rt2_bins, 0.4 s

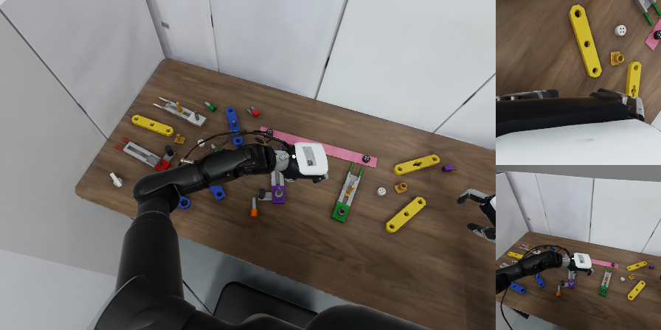R 413 -342 129, 14 31 -94, 79 54 30, 48, tips -49 122 171, -44 187 168, -39 122 101, -55 121 97, -76 122 92. L 407 49 67, 0 0 -100, 29 -96 0, 53, tips 31 119 179, 29 190 176, 27 120 107, 46 120 106, 67 124 106. Camera 56 99 807, 42 13 -90, 31 -95 0

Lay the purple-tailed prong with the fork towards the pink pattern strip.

0 128 128 128 128 128 128 136 128 128 128 128 128 128 128 128 128 128 128 128 128 128 128 128 173 121 128 125 133 100 128 128 128 128 128 128 128 128 128 128 128 128 128 128 128
